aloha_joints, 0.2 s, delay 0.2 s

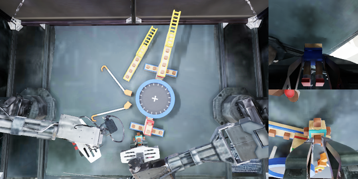R joints 24 30 -12 -16 77 -67, -139 -22 60, 28 0 -96, -11 99 -3, 12. L joints -11 4 16 -18 92 -40, -128 210 151, -22 42 -88, -87 -50 -1, 30. Camera 0 -7 853, 11 1 -99, 0 -100 -1
[-0.200, 0.072, 0.271, -0.319, 1.604, -0.694, 0.48, 0.422, 0.524, -0.203, -0.278, 1.352, -1.176, 0.20]

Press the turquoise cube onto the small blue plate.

[-0.200, 0.072, 0.271, -0.319, 1.604, -0.694, 0.00, 0.536, 0.309, -0.072, -0.253, 1.425, -1.102, 0.00]
